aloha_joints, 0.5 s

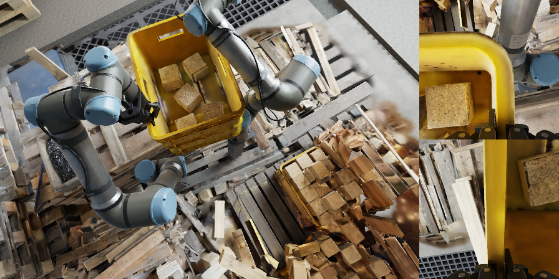R joints -65 -69 -73 -120 80 -144, 342 -312 556, 17 -8 -98, 20 98 -5, 10. L joints -111 -63 -69 -150 85 171, 48 92 557, -25 1 -97, 20 98 -4, 10. Camera -332 -16 1306, 27 -6 -96, -48 -87 -8
[-1.937, -1.104, -1.198, -2.621, 1.481, 2.992, 0.11, -1.134, -1.213, -1.274, -2.093, 1.399, -2.518, 0.11]

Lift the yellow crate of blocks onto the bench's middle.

[-1.860, -1.133, -1.207, -2.594, 1.504, 3.093, 0.00, -1.168, -1.254, -1.266, -2.054, 1.397, -2.522, 0.00]
